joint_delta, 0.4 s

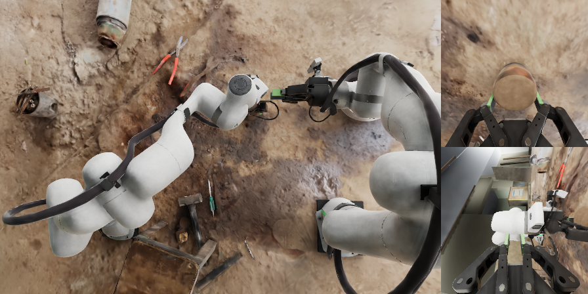R joints -5 11 2 -144 91 81 -63, 417 -217 286, 0 99 16, 0 16 -99, 30. L joints -78 52 31 -82 -29 126 -38, 419 -116 48, 0 0 -100, 0 -100 0, 89. Camera 149 -197 1122, 11 18 -98, 2 -98 -18

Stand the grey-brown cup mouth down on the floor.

R500500500500500501500501 L503502499501500497502501
